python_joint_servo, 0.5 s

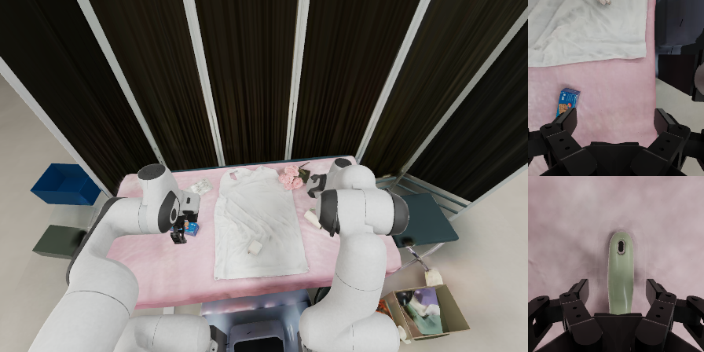R joints -7 31 -5 -118 5 149 -13, 584 -365 32, 1 0 -100, -73 -69 -1, 64. L joints 0 -40 0 -153 0 112 44, 332 250 311, -2 0 -100, -100 -1 2, 85. Camera -75 -44 1124, 62 0 -79, -3 -100 -3
right.servo_j([-0.115, 0.547, -0.080, -2.051, 0.096, 2.608, -0.235])
right.gripper.move(0.064)
left.servo_j([-0.001, -0.695, 0.000, -2.663, 0.002, 1.952, 0.777])
left.gripper.move(0.085)

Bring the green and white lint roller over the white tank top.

right.servo_j([-0.100, 0.308, -0.103, -2.061, 0.051, 2.367, -0.203])
right.gripper.move(0.085)
